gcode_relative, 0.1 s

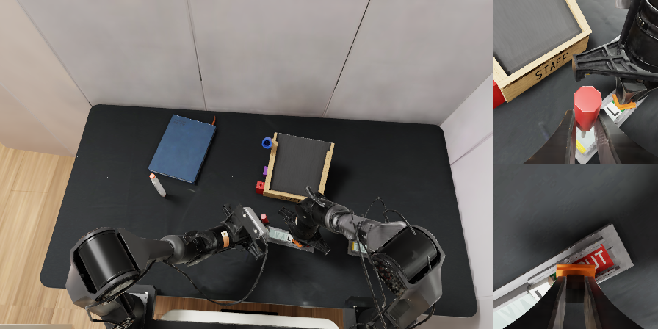R 209 -129 33, -9 -1 -100, -68 -73 7, 13. L 227 -18 113, 44 -72 -54, -79 -59 15, 14. Camera -15 18 1012, 41 2 -91, 5 -100 1

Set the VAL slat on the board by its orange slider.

T1 G91 G1 X1.7 Y4.2 Z0.1 A0.6 B-0.3 C-0.3 S0.0
T2 G91 G1 X0.0 Y0.0 Z0.0 A0.0 B0.0 C0.0 S0.0
